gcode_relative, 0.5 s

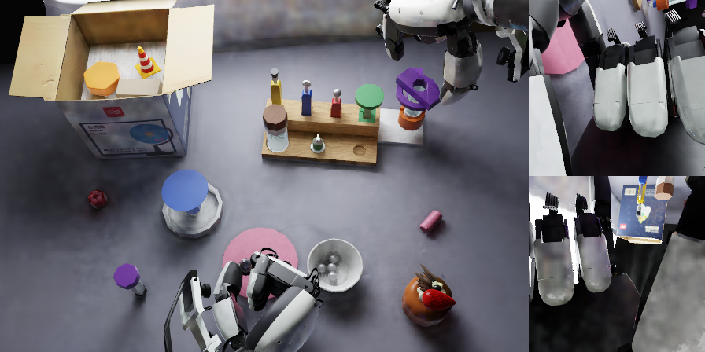R 585 -156 143, -29 38 -88, -79 -62 0, 70, tips 37 120 70, 41 24 77, 22 73 5, 37 71 -9, 48 71 -25. L 368 71 38, 56 25 -79, 42 -91 1, 13, tips 45 -89 67, 44 -50 71, 22 -72 11, 34 -72 -3, 47 -70 -18. Camera 136 -7 712, 47 7 -88, 1 -100 -8

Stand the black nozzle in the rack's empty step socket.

T1 G91 G1 X-25.1 Y8.9 Z42.7 A0.1 B0.2 C0.2 S75.6
T2 G91 G1 X36.5 Y-32.0 Z30.7 A-0.1 B1.7 C-0.2 S0.0
